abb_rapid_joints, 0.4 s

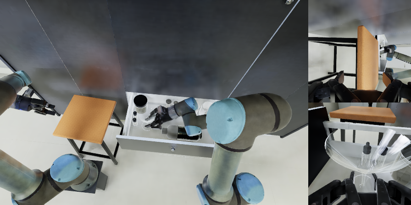R joints 108 -66 132 -166 -38 102, 325 80 259, -15 78 -61, 98 18 0, 40. L joints 134 -71 105 -71 -133 -113, 293 601 361, 4 -91 -42, -3 -42 91, 88. Camera -104 19 1160, 54 3 -84, 10 -99 3
T_ROB_R: MoveAbsJ [107.5,-65.7,132.5,-165.7,-38.0,101.8], vmax, fine, tool0;
T_ROB_R: g_MoveTo 40.4;
T_ROB_L: MoveAbsJ [133.7,-70.6,105.3,-70.8,-132.9,-112.6], vmax, fine, tool0;
T_ROB_L: g_MoveTo 87.6;

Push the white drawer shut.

T_ROB_R: MoveAbsJ [104.5,-70.4,133.5,-158.1,-37.7,96.9], vmax, fine, tool0;
T_ROB_R: g_MoveTo 51.5;
